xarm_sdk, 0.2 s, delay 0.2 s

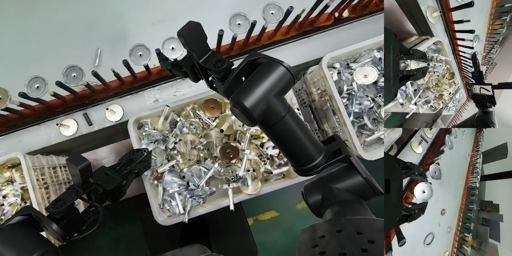R 520 -152 184, 74 34 -58, 42 -91 1, 64. L 247 7 156, 36 -72 -60, -65 -65 39, 13. Camera 200 -118 827, 11 -3 -99, -31 -95 -1
right.set_servo_cartesian([519.8, -152.0, 184.0, 179.4, -54.8, 25.4])
right.set_gripper_position(577)
left.set_servo_cartesian([247.2, 7.5, 156.3, 146.8, -44.5, -20.5])
left.set_gripper_position(114)

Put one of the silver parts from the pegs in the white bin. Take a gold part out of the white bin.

right.set_servo_cartesian([520.3, -151.2, 193.2, 179.5, -54.8, 25.4])
right.set_gripper_position(450)
left.set_servo_cartesian([255.9, 10.8, 181.5, 142.4, -44.4, -14.3])
left.set_gripper_position(0)
